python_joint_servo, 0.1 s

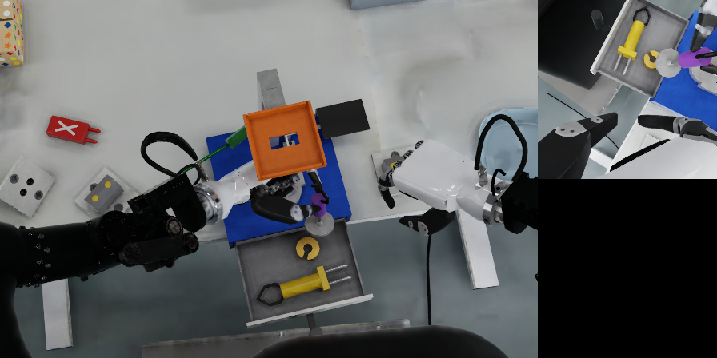R joints 41 -53 27 104 -103 12 2, 339 -147 175, -24 40 -88, 81 59 5, 17, tips -15 125 191, -16 170 200, -26 128 150, -48 134 144, -69 139 137. L joints -79 13 32 -80 13 18 -12, 368 -48 147, -31 -93 -18, 93 -25 -28, 19, tips 57 135 191, 60 177 200, 60 136 146, 80 139 136, 101 145 128. Camera 95 35 1181, 29 -1 -96, -5 -100 0
right.servo_j([0.712, -0.919, 0.468, 1.813, -1.805, 0.212, 0.043])
right.gripper.move(0.017)
right.move_thumb(-0.015, 0.125, 0.191)
right.move_index(-0.016, 0.170, 0.200)
right.move_middle(-0.026, 0.128, 0.150)
right.move_ring(-0.048, 0.134, 0.144)
right.move_little(-0.069, 0.139, 0.137)
left.servo_j([-1.387, 0.234, 0.560, -1.401, 0.228, 0.310, -0.203])
left.gripper.move(0.019)
left.move_thumb(0.057, 0.135, 0.191)
left.move_index(0.060, 0.177, 0.200)
left.move_middle(0.060, 0.136, 0.146)
left.move_ring(0.080, 0.139, 0.136)
left.move_little(0.101, 0.145, 0.128)

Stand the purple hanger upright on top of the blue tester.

right.gripper.move(0.022)
right.move_index(-0.016, 0.169, 0.200)
left.servo_j([-1.369, 0.204, 0.561, -1.330, 0.308, 0.293, -0.233])
left.gripper.move(0.000)
